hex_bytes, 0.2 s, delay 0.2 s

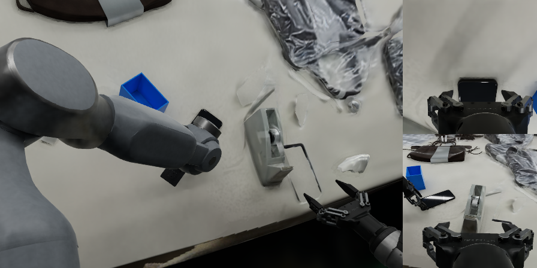R 528 689 228, -31 58 76, 92 -3 39, 102. L 240 855 353, 22 91 35, -85 0 53, 95. Camera 865, 28 87 41, 95 -31 0

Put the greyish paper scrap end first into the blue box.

80080080080080080000080080080080080080000B
